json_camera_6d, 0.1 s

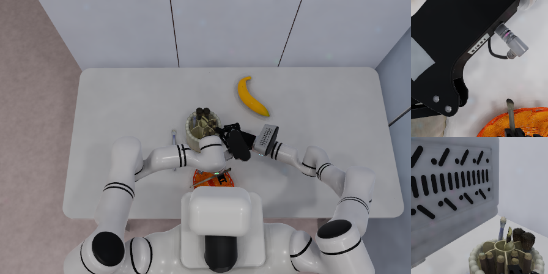R 42 -23 1229, -87 -31 39, 45 -84 32, 0. L 46 128 1247, 9 28 96, 42 86 -29, 6. Camera 1269, 0 -35 -94
{"right": {"position": [0.042, -0.023, 1.229], "rotation": [-0.226, -0.449, -0.864, 0.447, -0.836, 0.318], "gripper": 0.000}, "left": {"position": [0.046, 0.128, 1.247], "rotation": [0.904, -0.426, 0.040, 0.419, 0.861, -0.288], "gripper": 0.006}}

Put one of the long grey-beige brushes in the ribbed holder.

{"right": {"position": [0.042, -0.023, 1.229], "rotation": [-0.225, -0.450, -0.864, 0.448, -0.835, 0.318], "gripper": 0.000}, "left": {"position": [0.046, 0.126, 1.247], "rotation": [0.904, -0.426, 0.037, 0.418, 0.863, -0.282], "gripper": 0.000}}
